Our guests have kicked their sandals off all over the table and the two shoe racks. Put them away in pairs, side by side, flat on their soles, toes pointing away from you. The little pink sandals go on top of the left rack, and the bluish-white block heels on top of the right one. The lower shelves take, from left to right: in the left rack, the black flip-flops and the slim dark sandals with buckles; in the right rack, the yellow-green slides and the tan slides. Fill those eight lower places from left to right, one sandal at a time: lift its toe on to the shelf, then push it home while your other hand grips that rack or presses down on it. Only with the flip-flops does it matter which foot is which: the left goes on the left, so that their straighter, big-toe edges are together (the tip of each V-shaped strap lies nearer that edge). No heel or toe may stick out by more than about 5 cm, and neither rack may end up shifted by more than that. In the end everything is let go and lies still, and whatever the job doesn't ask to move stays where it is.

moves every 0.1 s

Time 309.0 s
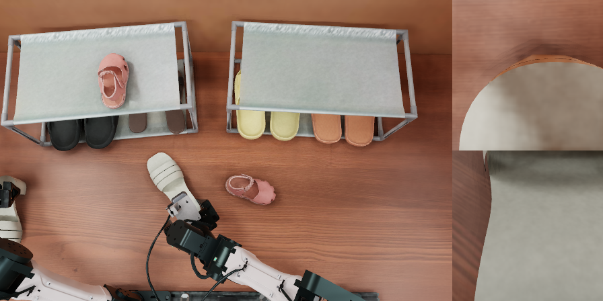C574 R472731276458574553582506556089 L341731290502596528600500496089

R510527503498499494500 L510515502
R510527502497499494500 L510514502
R511525501497500494500 L509513502
R512523500497500494500 L509511501
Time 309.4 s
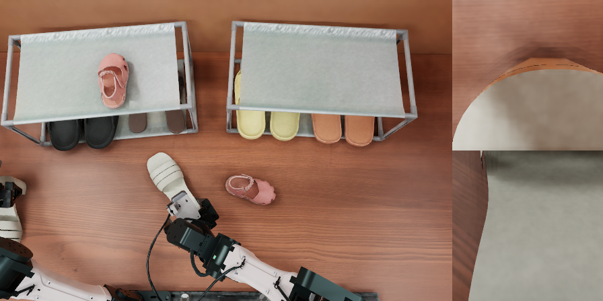C574 R472732276458574553582506557089 L341733290502596528600499496089

R511521500498500494500 L509510501
R511521501498500494500 L509508501
R511521501498500494500 L509508501
R510517500498500495500 L509508501
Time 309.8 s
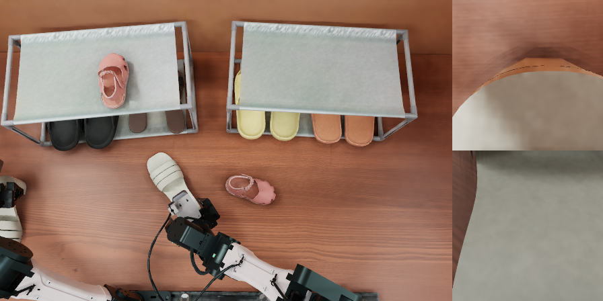C574 R473735277460575552582504556089 L342734290503596528600498495089

R508511499498500497500 L507506501
R505507498 L504503501
R503503499499500499460 L502500500500499500460
R502499499500500499460 L500497500500499500460
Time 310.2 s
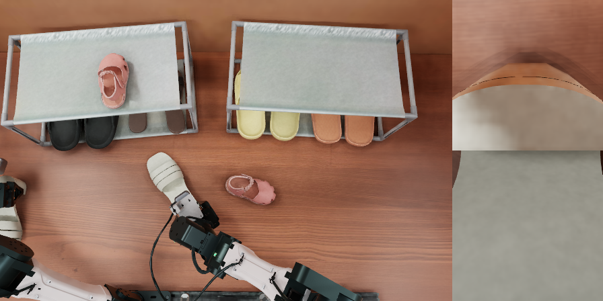C574 R475737276462577552583503556063 L344735290504596527600498494064

R501498499500500499472 L500496500500499500472
R501498499500500500482 L499495499500499501481
R501493499500500500483 L499491499500499501482
R501488499500500500483 L500486499500499500482
R501481499 L499478499
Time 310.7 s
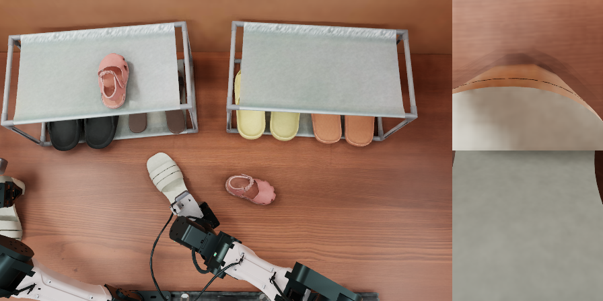C574 R475737276462577551583503556057 L344735290505596526600496495059

R499472500 L498471501
R497463501 L493461504502499504490
R494456503502500503490 L490455505503499506490
R491460504503500505490 L490460505503499506490
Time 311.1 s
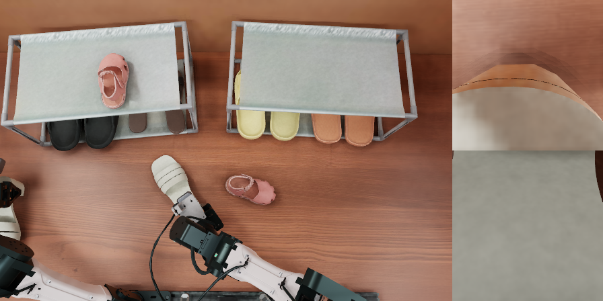C574 R478734274467581548582500557057 L346731289508597524600493495059

R487464506504500507490 L490467506503500506490
R485466507505500508490 L491472505503500506490
R485466508505500508490 L492475505503500506490
R485466508505500508490 L493477504503499506490
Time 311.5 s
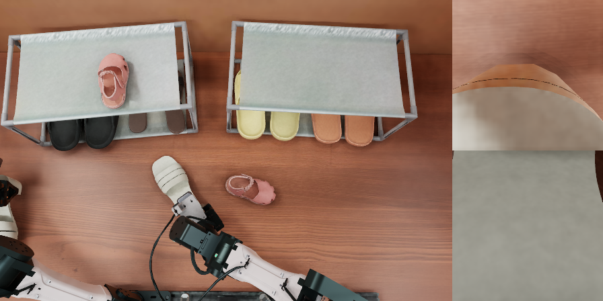C574 R478733274467582548582500557057 L345729289508597524600493495059

R485466508505500508490 L493477503503499505490
R487470507504501508490 L494477503503499505490
R492480505503501505490 L494479502502500505490
R498492502 L495483501502500504490
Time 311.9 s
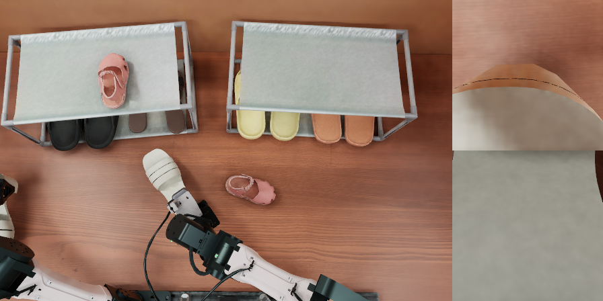C574 R475725276462577551582503557057 L344724290505596526600496495059

L497490500
R501501500 L499498499
R501501501 L500502499
L500503498
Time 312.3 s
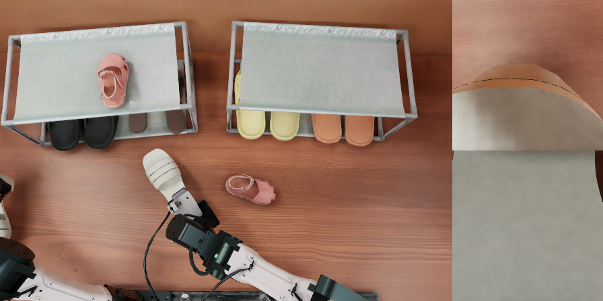C574 R475725276462577551582503557057 L344722291503596527600498495059

L500503499
L500502499
L500502499
L500502499
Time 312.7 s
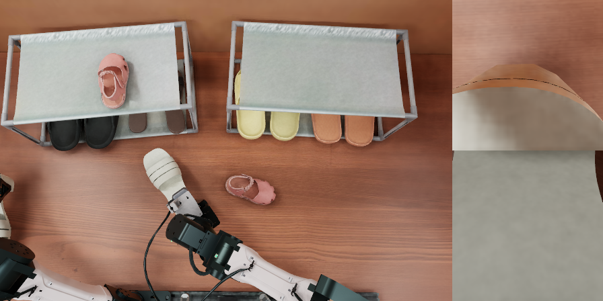C574 R475725276462577551582503557057 L344722290503596527600498495059

L500502499
L500502499
L500502499
L500502499
L501502500
R507498500501501500490 L507502501499503499490
R513495501502502500490 L514502502499507499490
R521489501504503500490 L523502503498511499490
R528486500506503500490 L531501505498515498490
R533485499507503500490 L535498506499518499490
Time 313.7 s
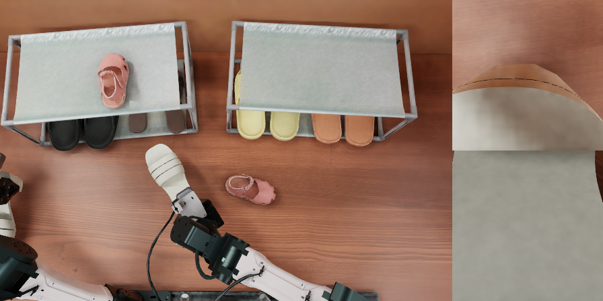C574 R479719277461573556584503554057 L350724291508597524599496485059

R535485498507503500490 L536496505499520499490
R534483498508502501490 L538497505499521499490
R533482498509501501490 L538498505500521499490
R532482499509501501490 L539500505500521499490
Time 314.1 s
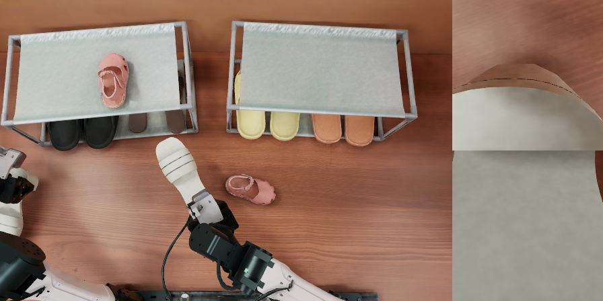C574 R487710276459566563585503552057 L361723293513597521594495466059

R532484499508500500490 L539500504500521498490
R532485500508501500490 L539500505500521498490
R531486502508501500490 L539500505500521498490
R531488505506502499490 L540500504500520498490
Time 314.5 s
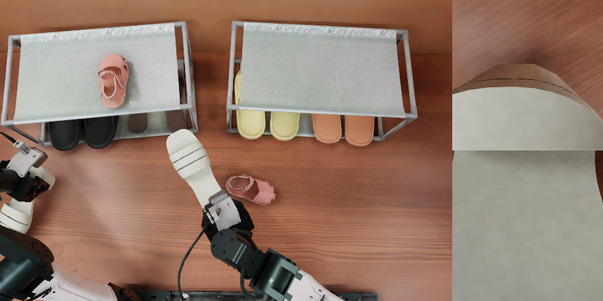C574 R495701277458558570587503550057 L372723295517597517585494448059

R530489507505502498490 L540500503500520498490
R529491510503503498490 L540500503500520498490
R528494512502503497490 L540500503500520498490
R525496514500503497490 L540500502499520498490
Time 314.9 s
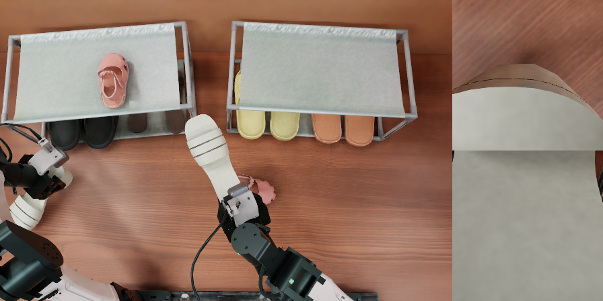C574 R505694282463554576590502543057 L384723297521597512573493432059

R522493516499502498490 L539500501499520498490
R518489518498502499490 L538501500499520499490
R515481521499501501490 L538501499499520499490
R513480522499501502490 L538502499499520499490
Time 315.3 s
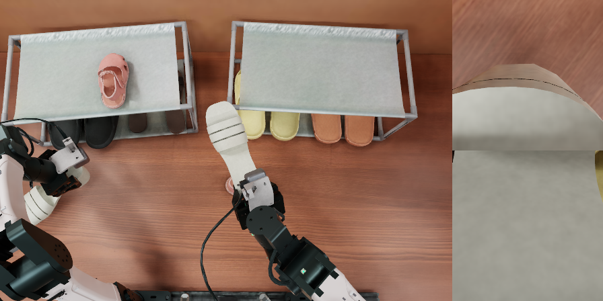C574 R514691289470556577594502535057 L396723299523597507558492419059

R513484523497502501490 L538502498499520499490
R512489523496501500490 L537504497500519499490
R511493525495501500490 L537504496500519500490
R511495526495501500490 L537505496501519499490
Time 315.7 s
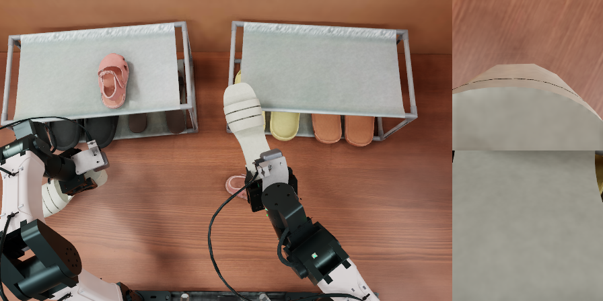C574 R521685297476558578596504527057 L409723298525597502540491409059

R511496527495501500490 L536506497503519499490
R510497527495501500490 L535508497504520499490
R510498528494501500490 L535509496505522498490
R510499528494501500490 L527513496504518498490
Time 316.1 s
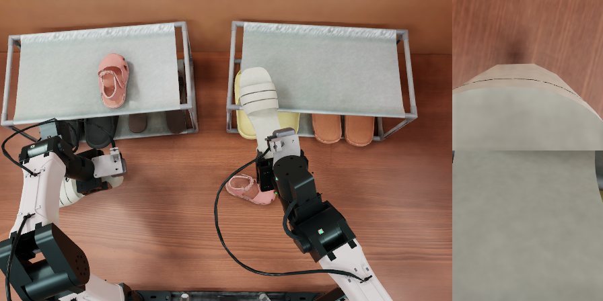C574 R528683306482562576598505519057 L419725298524597501521496402059

R511500529495500500490 L519517496503514497490
R511500529495500500490 L512521496502509497490
R510501530495500499490 L508524496501506497490
R510502530495500499490 L508523495499504497490
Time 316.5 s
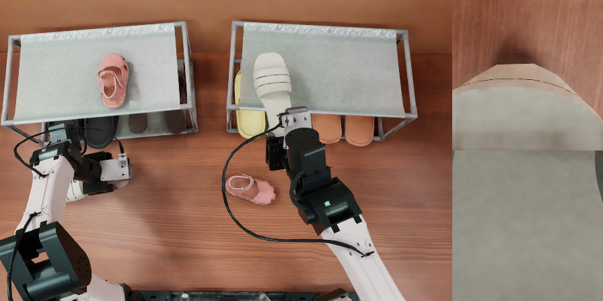C574 R534681315487566574599506513057 L421730299524597503513500401059

R510502530495500500490 L508523494498503497490
R513502533495501500490 L508520494497502496490
R514502536495502499490 L508517493496502496490
R515502538495502499490 L508516493496502496490
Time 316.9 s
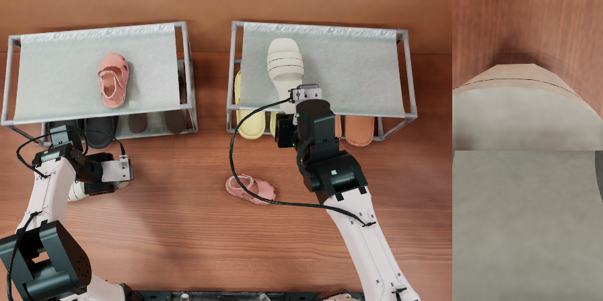C574 R541680326492570571600505506057 L421731299524597505512502401059

R509504528496500499490 L508515494496502496490
R510505529495501499490 L508515493496502496490
R512505530494503499490 L508515493496501496490
R514506535494504499490 L507512494497501497490
